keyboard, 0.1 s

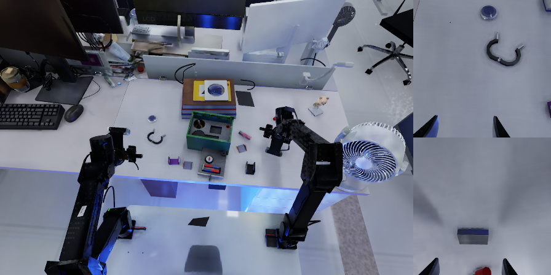R 342 891 559, 13 90 41, -95 -1 32, 47. L -290 774 415, 4 71 70, 100 0 -6, 42. Camera 932, 2 85 52, 100 -2 0

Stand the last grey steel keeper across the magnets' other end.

R> f4 w1 x1 L> x1
